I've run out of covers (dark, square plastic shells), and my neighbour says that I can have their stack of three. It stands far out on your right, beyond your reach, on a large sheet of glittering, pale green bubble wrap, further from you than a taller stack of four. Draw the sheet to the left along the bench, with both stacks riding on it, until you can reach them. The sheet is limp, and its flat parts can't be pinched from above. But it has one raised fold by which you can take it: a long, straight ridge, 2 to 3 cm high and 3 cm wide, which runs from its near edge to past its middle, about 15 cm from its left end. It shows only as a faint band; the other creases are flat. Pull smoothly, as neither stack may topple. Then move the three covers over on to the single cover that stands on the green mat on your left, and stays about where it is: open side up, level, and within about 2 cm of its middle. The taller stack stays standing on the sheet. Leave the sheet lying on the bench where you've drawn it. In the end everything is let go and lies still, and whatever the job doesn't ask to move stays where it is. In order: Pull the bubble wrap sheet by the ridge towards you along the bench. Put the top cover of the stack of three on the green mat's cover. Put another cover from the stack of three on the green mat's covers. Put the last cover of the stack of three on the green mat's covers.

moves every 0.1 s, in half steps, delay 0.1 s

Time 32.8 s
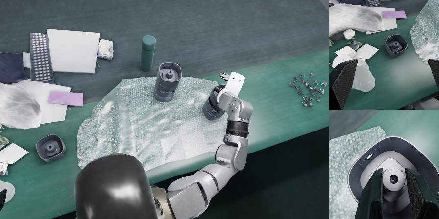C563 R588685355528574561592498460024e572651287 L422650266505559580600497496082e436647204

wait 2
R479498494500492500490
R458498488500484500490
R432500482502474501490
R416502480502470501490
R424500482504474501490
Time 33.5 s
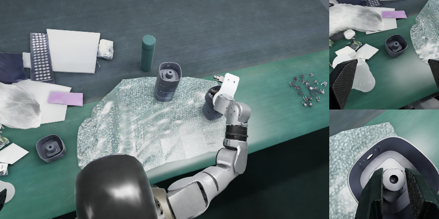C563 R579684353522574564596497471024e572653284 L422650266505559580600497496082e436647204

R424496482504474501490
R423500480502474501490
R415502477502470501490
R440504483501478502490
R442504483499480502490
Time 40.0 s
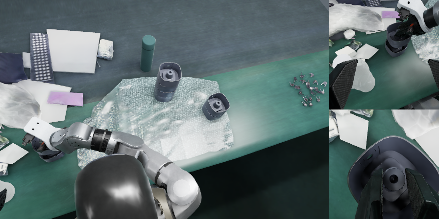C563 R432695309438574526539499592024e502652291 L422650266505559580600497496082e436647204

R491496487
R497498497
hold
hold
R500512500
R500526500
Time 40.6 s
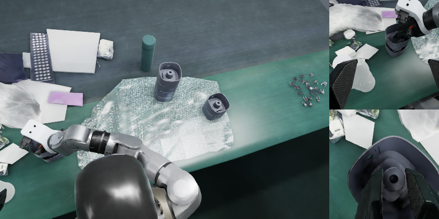C563 R431695308438573526537498593024e502652290 L422650266505559580600497496082e436647204

R500530500
R502530499
R502520501
R502516501
R501510498498502499514
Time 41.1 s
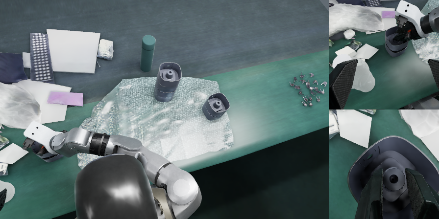C563 R431699309437573527537497593024e502654289 L422650266505559580600497496082e436647204

R502508499498502499512
R502506499498500499510
R503506497
R502506499
R502504499
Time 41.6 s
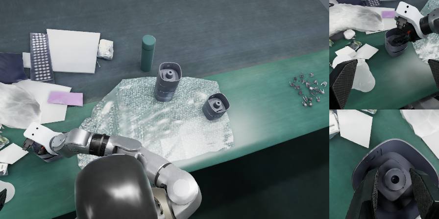C563 R431700308437573526537498593034e502654289 L422650266505559580600497496082e436647204

R502488501
R502472499
R499448496
R498430499
R499450498
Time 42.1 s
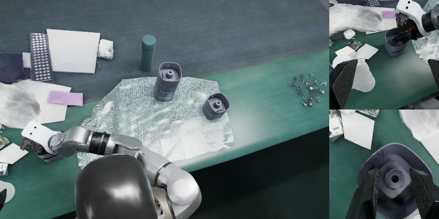C563 R431693308437573527536497593034e502652290 L422650266505559580600497496082e436647204

R501476496
R501494498
R500496500
hold
hold
hold
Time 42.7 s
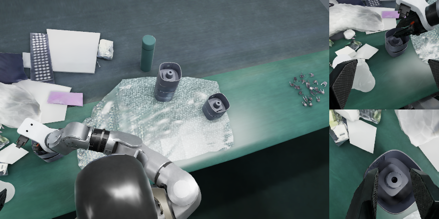C563 R431690308437573526536498593034e502650291 L422650266505559580600497496082e436647204

hold
hold
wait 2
R522500517501506498500
R542498533499512498500
R560498544499516498500
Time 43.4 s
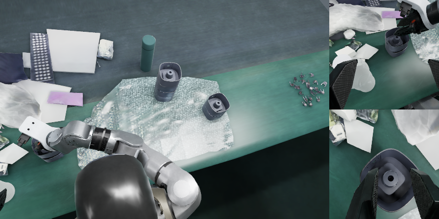C563 R435690311439574529540498591034e504651293 L422650266505559580600497496082e436647204

R561496541499516498500
R562496539498514499500
R562494537498514499500
R565496540498516499500
R566494538496516499500
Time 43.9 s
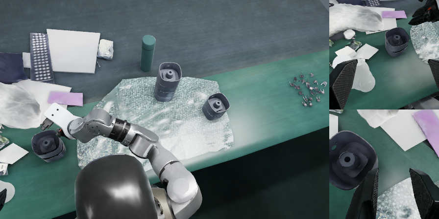C563 R449690322445576536552497585034e514656298 L422650266505559580600497496082e436647204

R548496529498512501500
R549496527498512501500
R556498529498514499500
R570498537498518499500
R551496525498512499500
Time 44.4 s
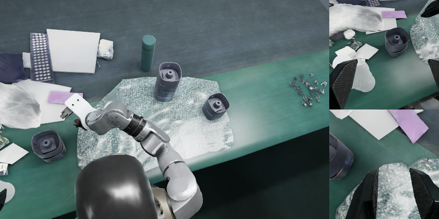C563 R463690330451577541562497578034e522659300 L422650266505559580600497496082e436647204

R553496526498514501500
R559498527498516501500
R573500534498520499500e555500510
R552498523498514499500e545494509
R553500519498514501500
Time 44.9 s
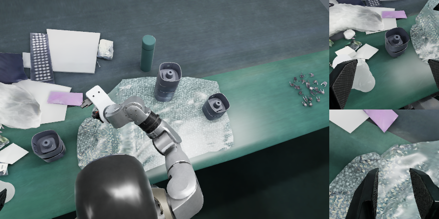C563 R478689338459578548573496568034e531661301 L422650266505559580600497496082e436647204

R556504516497514503500
R576502524498520501500
R557496521499516502500
R556496516498514501500
R564498515499516502500
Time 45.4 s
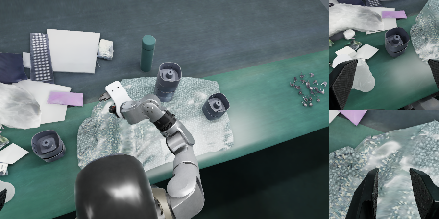C563 R490689341463578551579498561034e540661301 L422650266505559580600497496082e436647204

R582500520498522501500
R559498513499516502500
R559498511499516502500
R568500509499518502500
R584500512499524502500
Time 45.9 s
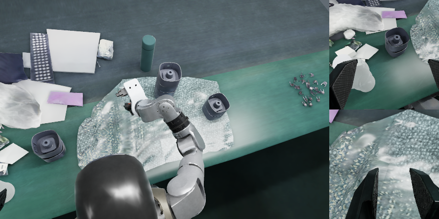C563 R505690344471579554587498549034e549662298 L422650266505559580600497496082e436647204

R560498507501518502500
R560496507501518502500
R570498510501520502500
R586498512501524502500
R564498508501518502500
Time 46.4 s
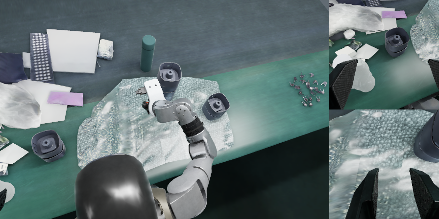C563 R521690346480579558594498535034e557662294 L422650266505559580600497496082e436647204

R564496510503520503500
R572498510503522503500
R590500514504526501500
R569496512502520501500
R569496512502522501500
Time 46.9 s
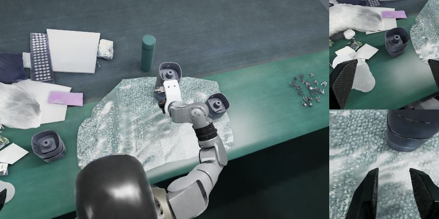C563 R535690347487578561598499522034e564661289 L422650266505559580600497496082e436647204

R578500510502524501500
R595502511502528499500
R574500509504522499500
R574498509504524499500
R581500509504526499500
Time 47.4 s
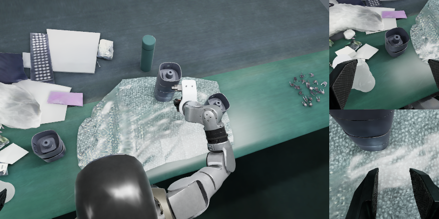C563 R549691349496577563600499507034e569660285 L422650266505559580600497496082e436647204

R597498511504528499500
R577498508502522499500
R579498508503524497500
R583500508503526497500
R598502508503528497500
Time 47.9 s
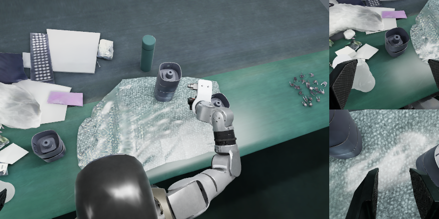C563 R564691351507576564600499490034e571658283 L422650266505559580600497496082e436647204

R580500504503522497500
R572500504503520497500
R562500501503518497500
R562498501503518497500
R554498501501516496500
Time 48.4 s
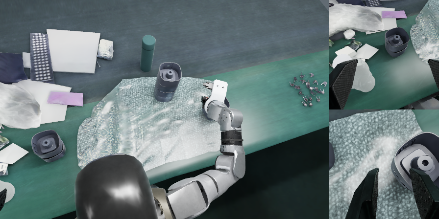C563 R577692352515575564597500477034e573656282 L422650266505559580600497496082e436647204

R548498499501512496500
R540498499501510496500
R534498499501508496500
R530500498499508496500
R530498498500508494500
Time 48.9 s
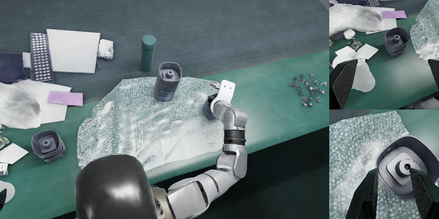C563 R582692352519575563596500471034e573655282 L422650266505559580600497496082e436647204

R528496498502506494500
R528496498501506496500
R526496497501506496500
R522498496499504496500
R515496498
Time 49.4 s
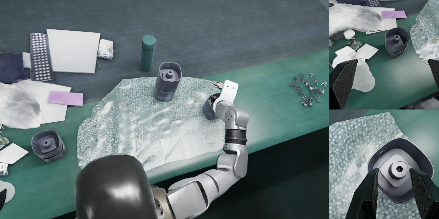C563 R585692353521575563595500469034e573654282 L422650266505559580600497496082e436647204

R515496498
R513496498
R514496496
R509498496
R507500498
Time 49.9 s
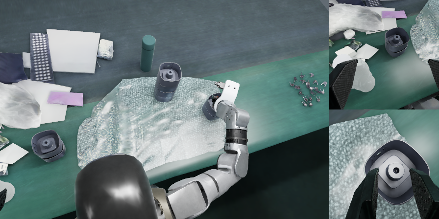C563 R586692352522575563595499468034e574654282 L422650266505559580600497496082e436647204

R504498499
hold
hold
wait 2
R503512505
R507526510
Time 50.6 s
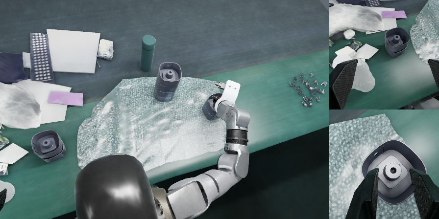C563 R587692352522574563595499468034e574654282 L422650266505559580600497496082e436647204

R511538514
R507546510
R506542508
R504538507
R501530504
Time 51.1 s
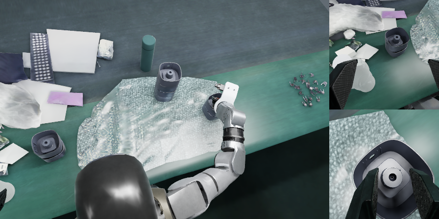C563 R589699355523574563595499468034e572655284 L422650266505559580600497496082e436647204

R499524502
R498514501498500499466
R496510501498500499466
R496508501500500500478
R496506501500500500478
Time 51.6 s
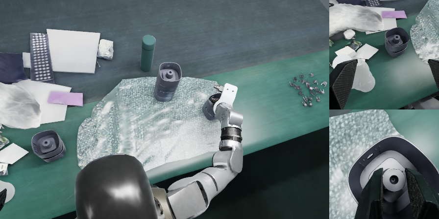C563 R589701355523574563595498468024e571656285 L422650266505559580600497496082e436647204

R494506500500500500478
R494496498
R494486498
R496468499
R500450500
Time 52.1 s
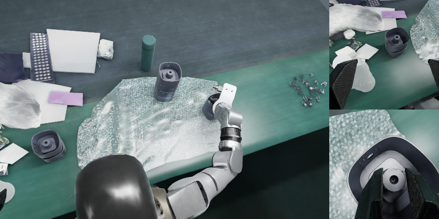C563 R588700355523574563595497468024e571656284 L422650266505559580600497496082e436647204

R501460502
R496476505
R497490503
R499492502
R501492502
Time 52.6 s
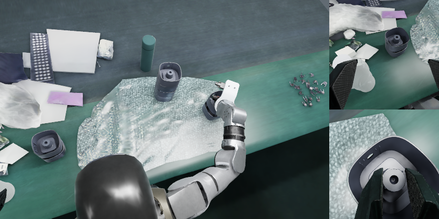C563 R588696355523574563595497468024e572654285 L422650266505559580600497496082e436647204

R501492502
R501494502
hold
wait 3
R479498494500492500490
R458498488500484500490
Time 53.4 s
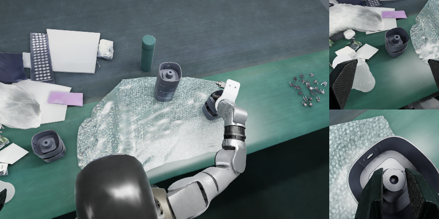C563 R588695355523574563595498468024e573654284 L422650266505559580600497496082e436647204

R432494482500474500490
R416494482499468502490
R427494485499472502490
R428494483501472502490
R425496480501472502490
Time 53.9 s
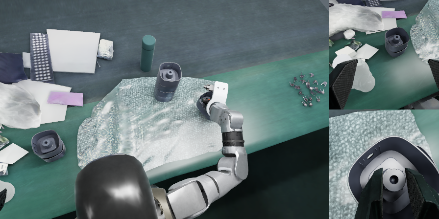C563 R575693352510574566599498487024e574656280 L422650266505559580600497496082e436647204

R417496478499470502490
R414494479499470502490
R415496477499470502490
R411498476499470502490
R441502481498480501490
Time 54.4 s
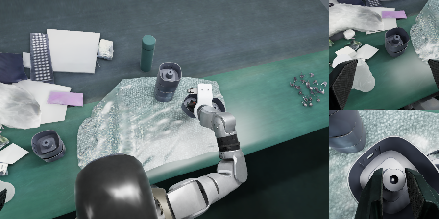C563 R557691348495573568600498509024e574657279 L422650266505559580600497496082e436647204

R439502482498480501490
R432500482498476499490
R412498481498470501490
R438502484498478501490
R437504482498480501490
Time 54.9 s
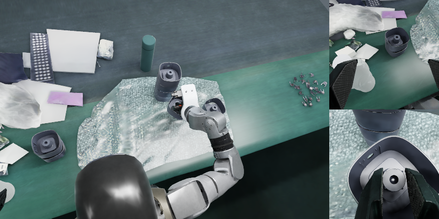C563 R543689345483573566596499526024e572659282 L422650266505559580600497496082e436647204

R430504482498478499490
R410500480498472501490
R438504484496480501490
R438506484496482501490
R430504484496480499490
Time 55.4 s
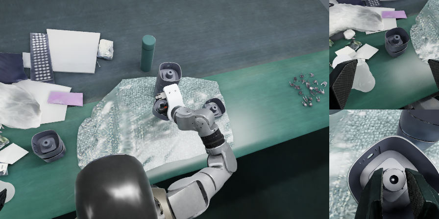C563 R530688343475573563592498540024e568660286 L422650266505559580600497496082e436647204

R411500483498474501490
R438506484496480501490
R437506486496482501490
R429504488496480499490
R410500486498476501490
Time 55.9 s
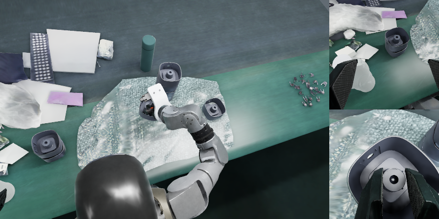C563 R514686342464573558584499554024e561660292 L422650266505559580600497496082e436647204

R439506488496484499490
R439506487496484499490
R431502488496484499490
R411500485498478501490
R437504486496484499490
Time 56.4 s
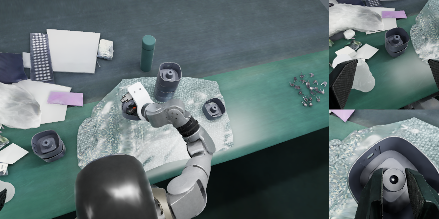C563 R499685340456573552576500564024e552660298 L422650266505559580600497496082e436647204

R440506485499486498490
R431502480499484498490
R414498475500480500490
R440500483501486498490
R441502481501488498490
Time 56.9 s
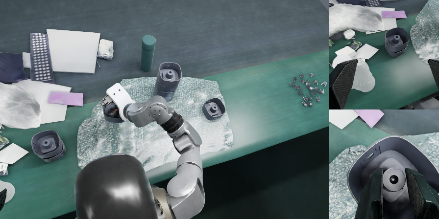C563 R485685336451574547569499573024e542660301 L422650266505559580600497496082e436647204

R430500476500486500490
R413498469500482500490
R440500478500488500490
R441500474501488498490
R432498468502488501490
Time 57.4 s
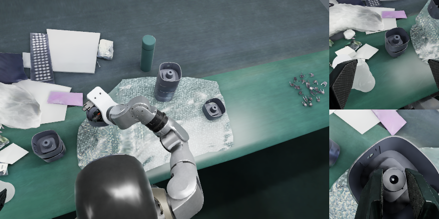C563 R474685333449574543563499578024e533658302 L422650266505559580600497496082e436647204

R416496461502484501490
R440498470502488501490
R444500471502490499490
R434498462502488501490
R417496455502484501490
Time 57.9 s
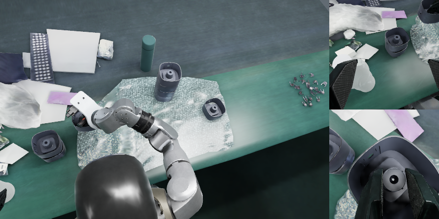C563 R460685326445574538556499583024e524657302 L422650266505559580600497496082e436647204

R439498466502488501490
R447500468502490499490
R437500459502488501490
R423496450502486501490
R442498462502490501490
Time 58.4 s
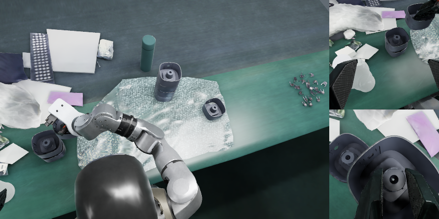C563 R446684318441574533548499587024e514653299 L422650266505559580600497496082e436647204

R451500467502492499490
R456500471502492499490
R452498463502490501490
R458500465502490501490
R471500477504494501490
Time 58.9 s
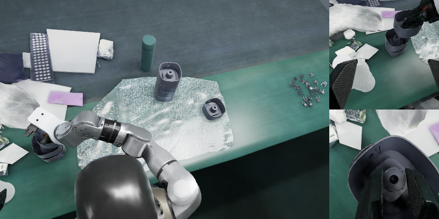C563 R437684312440574530545500590024e506650296 L422650266505559580600497496082e436647204

R475498480504494501490
R475498478504494501490
R475496478504494499490
R479498479504494499490
R480498482504494501490
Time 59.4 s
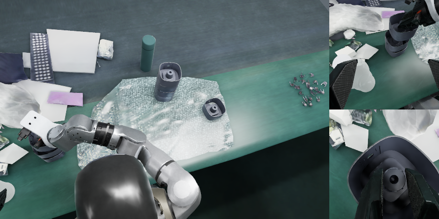C563 R434684310440574529543499590024e503648294 L422650266505559580600497496082e436647204

R480498482502494501490
R482496482504494501490
R486494483504494501490
R489494486504496501490
R490494485504494499490
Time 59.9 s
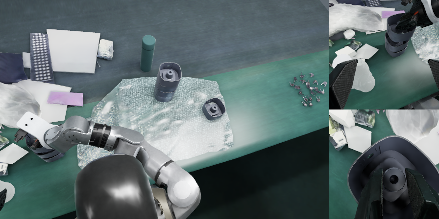C563 R433684309440574529543500590024e502647293 L422650266505559580600497496082e436647204

R492494485
R491496487
R491498487
R491498487
R493498488
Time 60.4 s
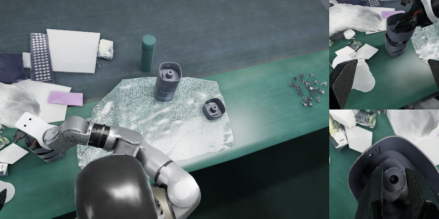C563 R432684308439574529541499591024e501647292 L422650266505559580600497496082e436647204

R496498493
hold
hold
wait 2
R500514500
R500528500
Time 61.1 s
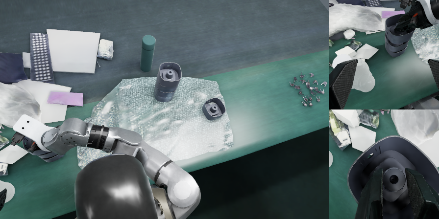C563 R431684307439574529540497591024e501647292 L422650266505559580600497496082e436647204

R500532500
R502530501
R501522502
R502518501
R502510501498502499514
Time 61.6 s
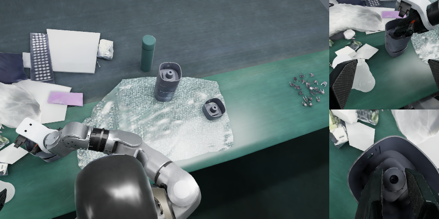C563 R431689308439573529540497592024e502649291 L422650266505559580600497496082e436647204

R502508501498502499512
R502506501498502499510
R504508501
R504508501
R502506501
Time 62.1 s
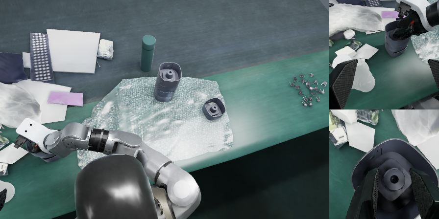C563 R431689307439573529541498591034e501649291 L422650266505559580600497496082e436647204

R502488501
R502472501
R501446498
R499432496
R499452496
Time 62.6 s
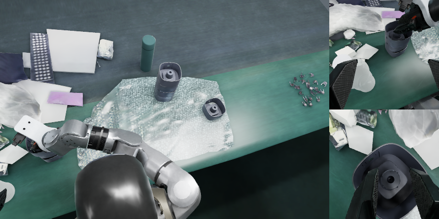C563 R431682308439573530541496591034e501647292 L422650266505559580600497496082e436647204

R501478496
R502496499
hold
hold
hold
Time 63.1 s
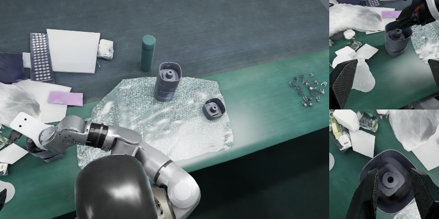C563 R431680308439574530541497591034e501645292 L422650266505559580600497496082e436647204

hold
hold
hold
R523502515498506499500
R545504530498512499500
